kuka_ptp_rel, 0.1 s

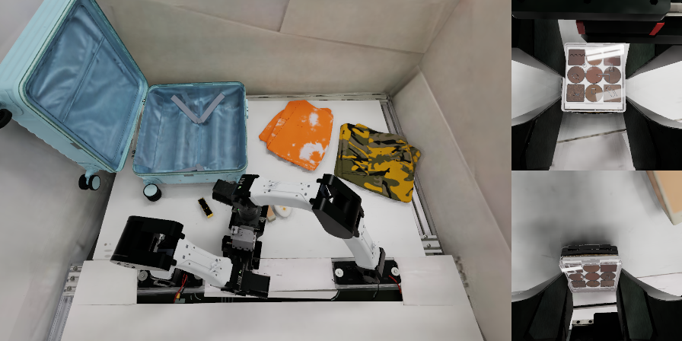R joints 66 122 93 -61 0 78, 129 68 36, 0 0 -100, -20 -98 0, 62. L joints -101 92 34 -32 -60 -89, 87 79 20, 84 -16 -51, -19 -98 -1, 68. Camera -169 32 941, 51 0 -86, -1 -100 -1

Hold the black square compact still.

R: PTP_REL {A1 -0.01, A2 -0.04, A3 -0.08, A4 0.05, A5 -0.01, A6 -0.03}
R: GRIP(47.0)
L: PTP_REL {A1 0.00, A2 0.04, A3 0.00, A4 0.01, A5 -0.07, A6 -0.01}
L: GRIP(54.5)
